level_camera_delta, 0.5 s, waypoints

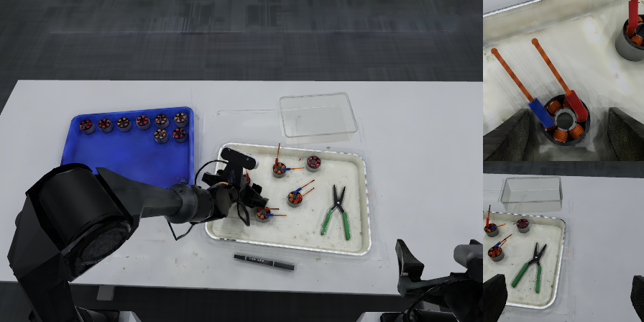R 276 477 112, 3 55 83, 100 -3 -2, 100. L -18 702 328, 27 79 55, 89 1 -45, 61. Camera 718, -3 87 49, 100 3 0

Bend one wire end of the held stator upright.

R465521560503475505412 L498499503500499499439
